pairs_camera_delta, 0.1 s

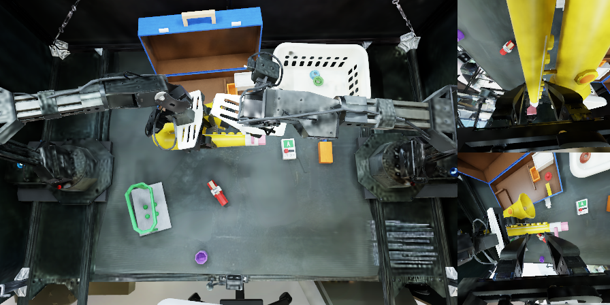R 17 -65 639, -22 0 98, 94 28 21, 34. L -38 -36 721, 41 39 82, 3 -91 41, 39. Camera 860, -2 -22 -98

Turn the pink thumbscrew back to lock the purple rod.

R: position x=+20 y=+1 z=-14 rotation rx=-6.9 ry=+3.0 rz=-3.5 grip=-1 | L: position x=+25 y=+6 z=-7 rotation rx=+0.4 ry=-3.1 rz=+2.9 grip=-11
